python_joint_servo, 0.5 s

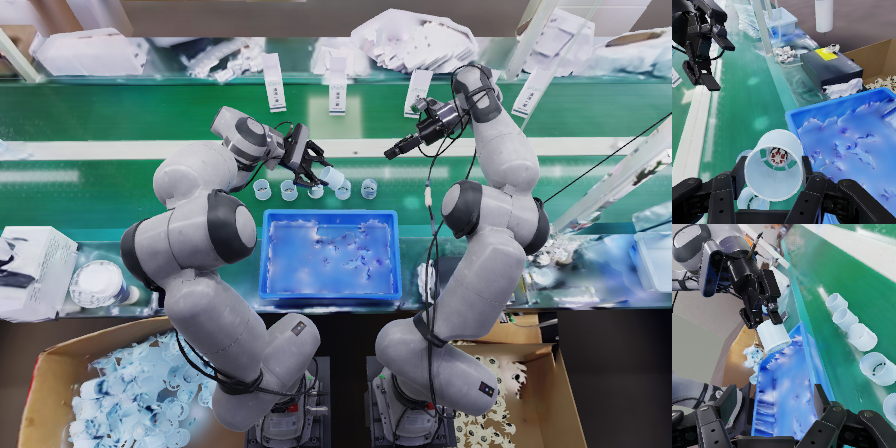R joints -31 49 21 -69 38 74 -73, 610 -133 277, -35 86 -38, 65 -6 -75, 78. L joints 49 25 -46 -114 -38 114 136, 562 47 249, -10 -80 -59, -95 26 -19, 56. Camera -107 46 1220, 46 -2 -89, -2 -100 1
right.servo_j([-0.536, 0.858, 0.360, -1.205, 0.659, 1.286, -1.272])
right.gripper.move(0.078)
left.servo_j([0.847, 0.436, -0.796, -1.988, -0.668, 1.985, 2.365])
left.gripper.move(0.056)

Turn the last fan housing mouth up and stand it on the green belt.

right.servo_j([-0.494, 0.825, 0.259, -1.092, 0.512, 1.266, -1.101])
left.servo_j([0.609, 0.475, -0.732, -1.949, -0.552, 2.205, 2.030])
left.gripper.move(0.016)
